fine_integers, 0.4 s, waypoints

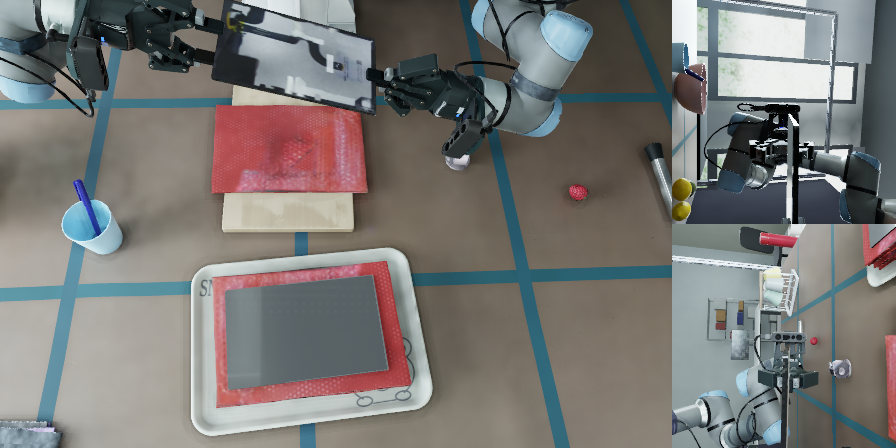R 322 -116 277, 9 97 -24, -2 -24 -97, 60. L 341 116 225, -8 -97 24, 2 24 97, 6. Camera 850 2 799, -41 7 -91, 6 100 5
32196,-11647,27662,-18100,790,-639,6036,34058,11584,22478,13254,-541,-722,557

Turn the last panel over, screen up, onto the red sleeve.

32102,-11216,27542,-18122,783,-618,2020,34056,11593,22475,13248,-529,-712,1
